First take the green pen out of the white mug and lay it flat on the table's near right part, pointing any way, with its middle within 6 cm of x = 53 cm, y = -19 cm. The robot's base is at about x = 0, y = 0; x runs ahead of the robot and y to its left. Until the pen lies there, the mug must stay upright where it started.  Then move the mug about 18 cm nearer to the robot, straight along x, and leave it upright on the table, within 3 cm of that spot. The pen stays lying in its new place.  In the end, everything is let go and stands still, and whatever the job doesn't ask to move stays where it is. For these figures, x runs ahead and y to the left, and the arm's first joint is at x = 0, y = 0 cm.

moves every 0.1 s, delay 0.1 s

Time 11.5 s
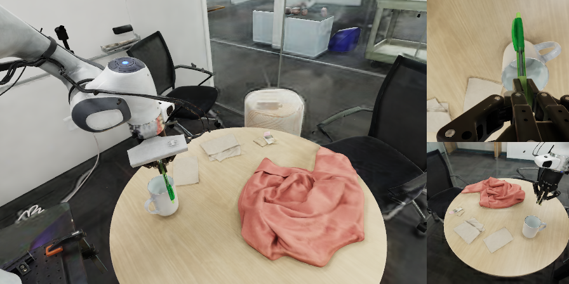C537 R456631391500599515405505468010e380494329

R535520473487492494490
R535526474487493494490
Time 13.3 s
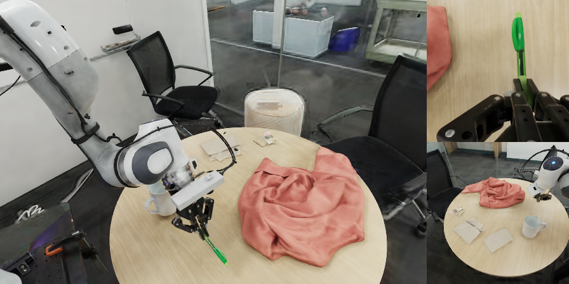C537 R484664356528590466421502439010e400515357

R524536492492493494490
R522535493493493494490
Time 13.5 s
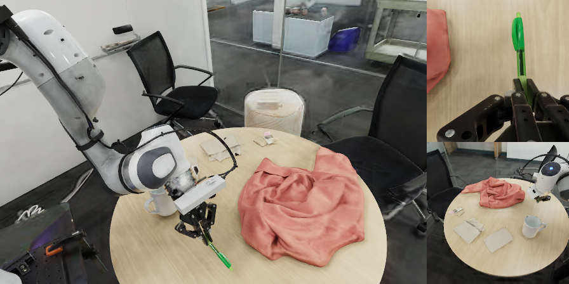C537 R486668354531588463423501437010e401520361

R518529497495494495490
R514527501497495497490
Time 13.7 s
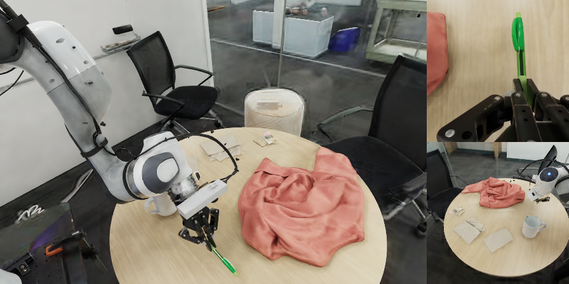C537 R488671352534585460424500435010e401524365

R511525504499496498490
R509524505500497498490
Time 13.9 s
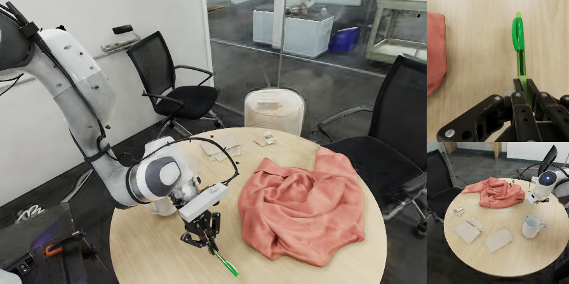C537 R489674351535584459425499434010e401528368

R508522504500497498490
R507522504
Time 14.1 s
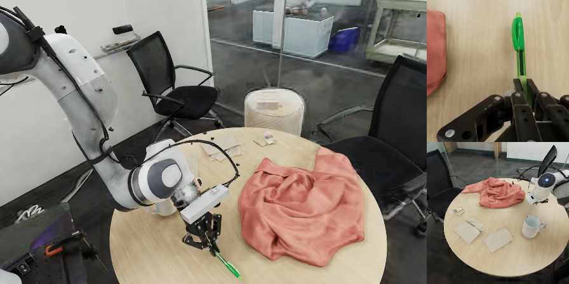C537 R490676351536584459425499433010e402530369

R506521505
R505521505
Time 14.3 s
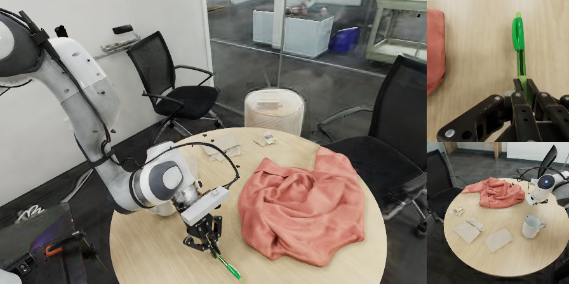C537 R490677351537583458426499433010e402531370

R505520505
R504518505
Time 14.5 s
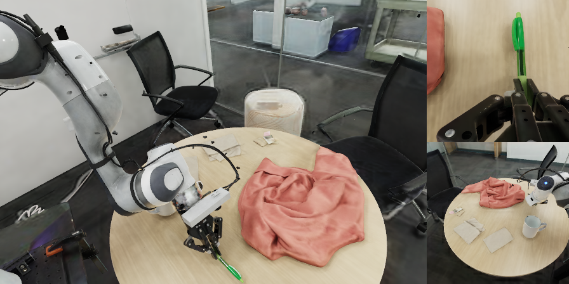C537 R491679351537583458426499433010e403533371

R504515505
R504513506
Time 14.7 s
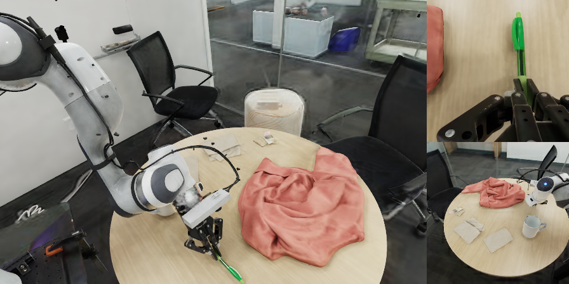C537 R491680351537583458426499433010e403534371

R503512506
R503511506
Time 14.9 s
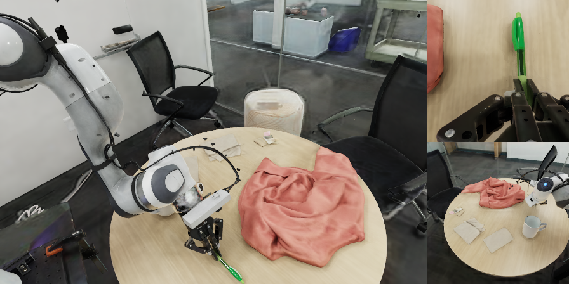C537 R491680351537583458426499433010e403534371

R502512505
R502511504
